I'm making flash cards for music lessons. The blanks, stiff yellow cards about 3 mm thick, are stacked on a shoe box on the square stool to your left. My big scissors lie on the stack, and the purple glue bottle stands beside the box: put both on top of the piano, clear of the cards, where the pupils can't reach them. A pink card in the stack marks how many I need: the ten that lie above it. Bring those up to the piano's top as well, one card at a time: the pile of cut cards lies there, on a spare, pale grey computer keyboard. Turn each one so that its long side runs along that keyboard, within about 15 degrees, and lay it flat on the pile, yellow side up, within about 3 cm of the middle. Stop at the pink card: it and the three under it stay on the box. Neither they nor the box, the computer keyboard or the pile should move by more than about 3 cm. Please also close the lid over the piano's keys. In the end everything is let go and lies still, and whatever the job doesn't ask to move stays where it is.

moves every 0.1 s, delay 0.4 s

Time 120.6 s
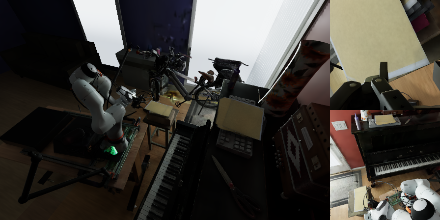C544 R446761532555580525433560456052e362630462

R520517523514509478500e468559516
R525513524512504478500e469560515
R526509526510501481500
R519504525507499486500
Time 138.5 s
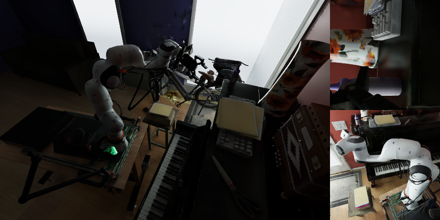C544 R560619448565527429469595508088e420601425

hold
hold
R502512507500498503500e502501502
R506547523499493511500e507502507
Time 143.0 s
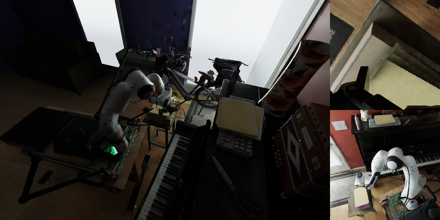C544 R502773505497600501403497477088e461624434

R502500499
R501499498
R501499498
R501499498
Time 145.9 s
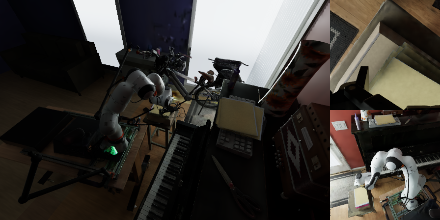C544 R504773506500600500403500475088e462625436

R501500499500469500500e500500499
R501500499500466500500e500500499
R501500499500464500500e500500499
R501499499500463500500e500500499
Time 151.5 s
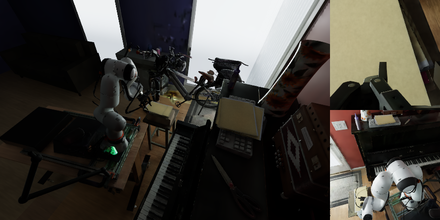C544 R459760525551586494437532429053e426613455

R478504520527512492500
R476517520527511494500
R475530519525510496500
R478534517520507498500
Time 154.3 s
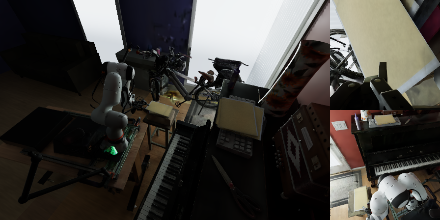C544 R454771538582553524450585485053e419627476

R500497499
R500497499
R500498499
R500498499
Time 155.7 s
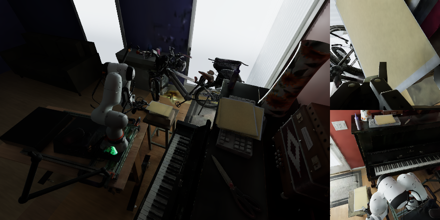C544 R456771539582550526452586485053e419629477

R499486497504500488485
R501483497504500486471
R504483498504500485480
R508483499504501486473
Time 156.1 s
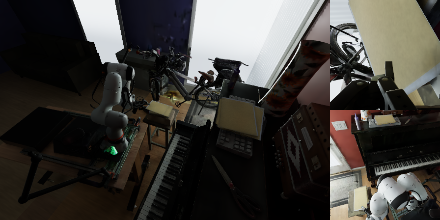C544 R457768540585545527457589487042e418629477

R512482500503501488478
R516476501502501491488
R518469503502501493500
R521459505501501496500
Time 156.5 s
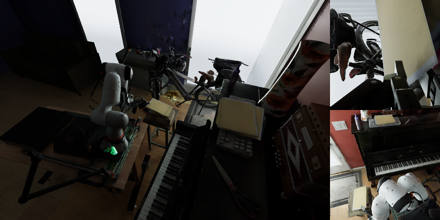C544 R458761540590530530471595491017e415629478

R522451505
R516462502
R511477497497499501496
R505493495496499502496
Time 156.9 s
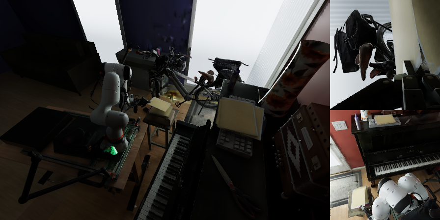C544 R462753541593520530481598495004e414628478

R502503494496499503496
R501506496496499503496
R501506497496499503496
R502504498497499502496
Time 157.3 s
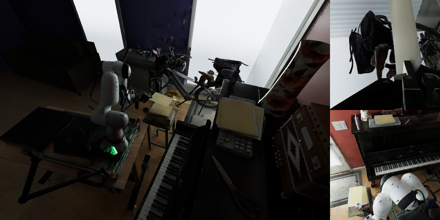C544 R466741544594515530484599498004e414623472

R502501499
hold
hold
hold
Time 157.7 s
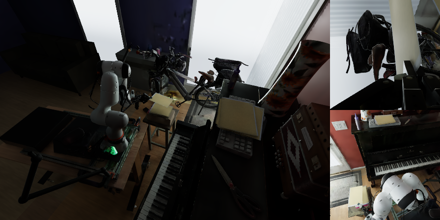C544 R466742543594517530483598496004e414622471

hold
hold
hold
R511486484500506500496
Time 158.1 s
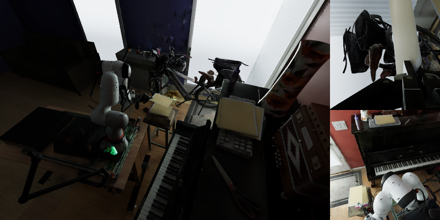C544 R467742542593519530482598494004e415621470

R522472468500511499496
R532459452500516499496
R536450443500518499496
R536446440500519499496
R535446438500519499496
R535447438500520499496
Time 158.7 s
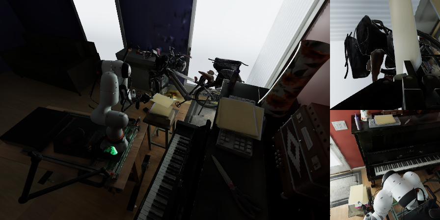C544 R470739539595519526482598495004e415619468

R534448438500520499496
R534449438500520499496
R534450439500520499496
R533450438500520499496
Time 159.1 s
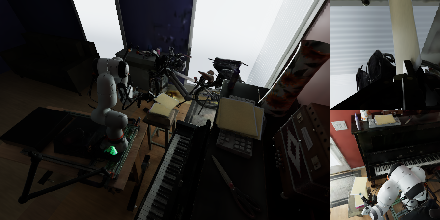C544 R482724523598517509483599498004e415610455

R533449438500520499496
R533449439500520499496
R532448439500520499496
R531446441500521499496
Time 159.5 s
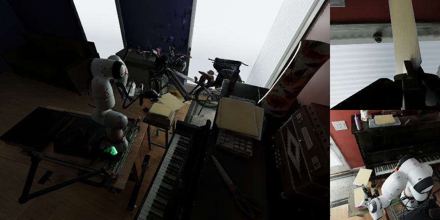C544 R493710507598515491485599501004e414604441

R530445442500521499496
R530442447500522499496
R530440452500522500496
R530437458500523501496
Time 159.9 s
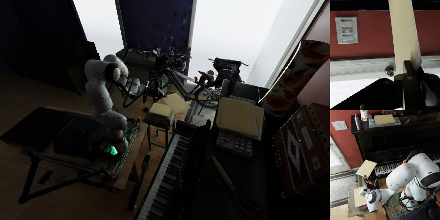C544 R505695490595514473486599504004e411601428

R530436462500523501496
R529436465501523501496
R529436468501523501496
R529437469501524502496
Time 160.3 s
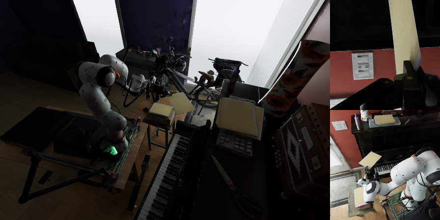C544 R515678475589512456489599506004e408600419

R529438470501524502496
R530439471501524503496
R531442473500524503496
R533444475500525503496
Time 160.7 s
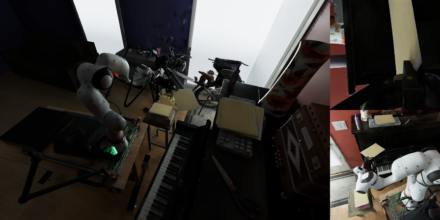C544 R524657464579512440491599508004e407600416

R533445477501525503496
R534446478501525503496
R535446479502525503496
R537450476502524503496
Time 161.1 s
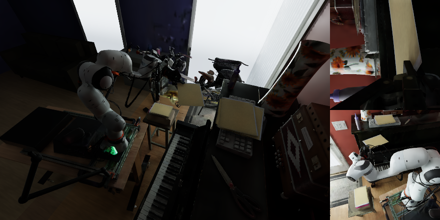C544 R532635452566511426494599510004e409600418

R540453475502523503496
R540467475502518503496
R539479477502514502496
R537487479502511502496
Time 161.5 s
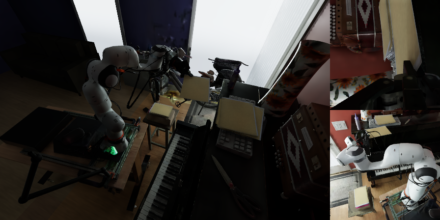C544 R542615442550511414496599510004e417601424

R528494488502508502496
R531500488502505502496
R534504485503502502496
R538506479503501502496
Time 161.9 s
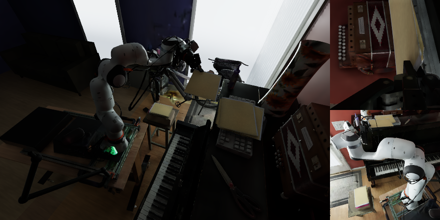C544 R552603430536513408496599512004e427604430

R532508483504501501496
R532509482504500501496
R534511482504499502496
R537512479504499502496
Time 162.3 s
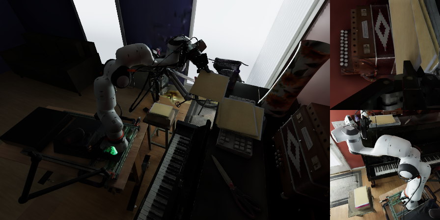C544 R560600423533513406496599512004e432606432

R532512484504500502496
R533512483504500502496
R536512482504499502496
R540512479504499501496
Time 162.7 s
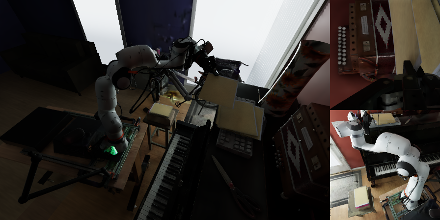C544 R568600414534514407495599513004e436607431

R534512483504499501496
R535512482504499501496
R537512482504499501496
R540512478504499501496
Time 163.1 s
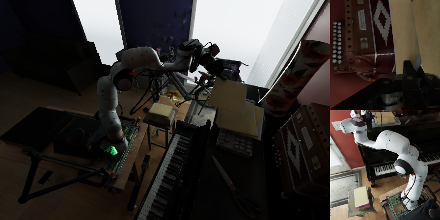C544 R575600405535516408494599514004e439608430

R535511484504499501496
R527518493503500501496
R519525503
R513530509
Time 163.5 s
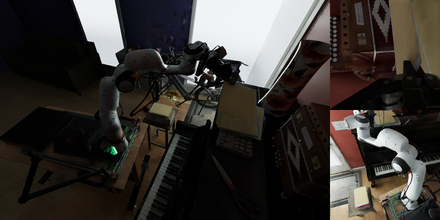C544 R583601396537517409493598516004e444610429

R511533511501500500496
R508533510
R506532509
R506523507503499505514
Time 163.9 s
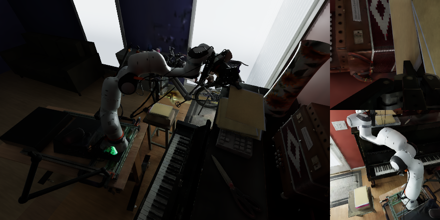C544 R589604391537518409492598516004e448612428

R506515506506498512514
R507512505508496519526
R509511504510495522517
R512512505510494523518
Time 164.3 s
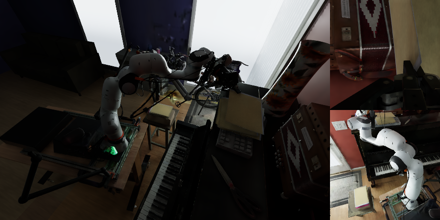C544 R590610391537519409490598516004e448612428

R515515506510493524513
R515516509509494521508
R514516511508495519500
R507516519506498513500
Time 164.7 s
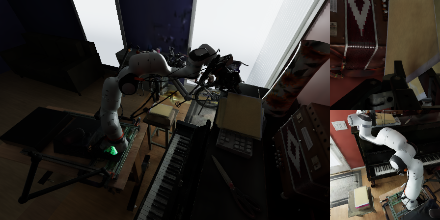C544 R589611390537530412473594521027e449613427

R501516526505500509500
R494514534504501505510
R489511539504502504510
R479508541504501501524
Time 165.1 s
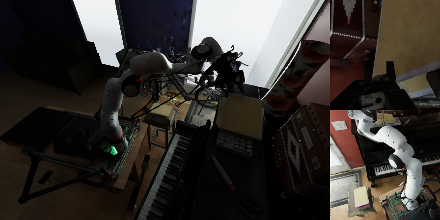C544 R591611389536543417453585523040e452615426

R469504540504499499515
R460503537503498497514
R456506539502498495514
R457511542501497494509
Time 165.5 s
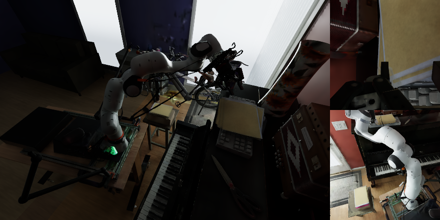C544 R590611396536545419449583524050e452615428

R461516545500496493507
R467521547499495493504
R473524547498494492500
R477525548498494492505
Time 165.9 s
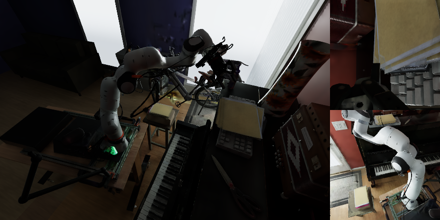C544 R582608406541545421451584523071e443610428

R479524548498494492506
R480523548498494492505
R482520544498494492500
R486517533499496493500
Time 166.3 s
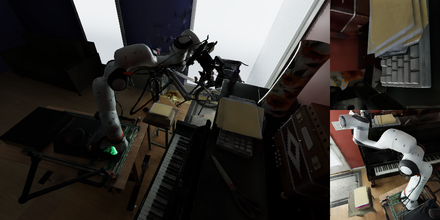C544 R573609419549541423456588518078e432604426

R488516527500496494505
R490514524500497494505
R491513522500497495500
R492513521500498495500
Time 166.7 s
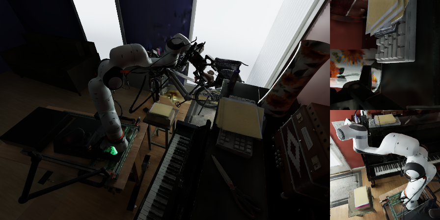C544 R568613433557534425461591512084e425602426

R494512519501499496500
R495511516501499496500
R496510514501499497500
R496510513501500497500
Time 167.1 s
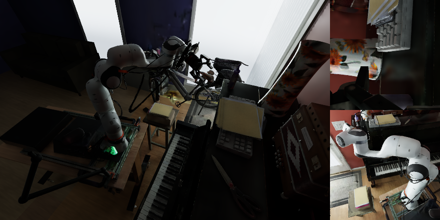C544 R565615439561530427464593509088e422602425

R496510513501500497500
R496510513501500497500
R497510511
R498509508
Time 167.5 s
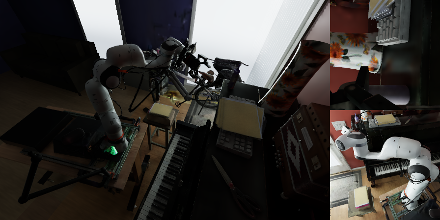C544 R563615443564528428466594507088e421601425

R499508505
R499507504
R499508504
R499507504
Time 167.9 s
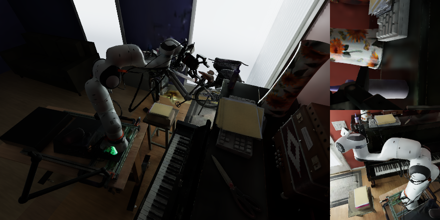C544 R563616446565527429468594506088e420601425

R500505502
R500502501
hold
hold
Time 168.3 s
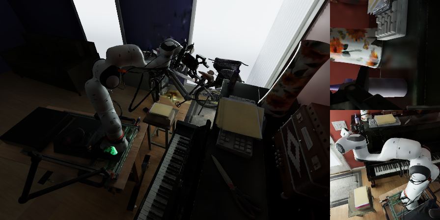C544 R562617447565527429468595507088e420601425

hold
hold
hold
hold
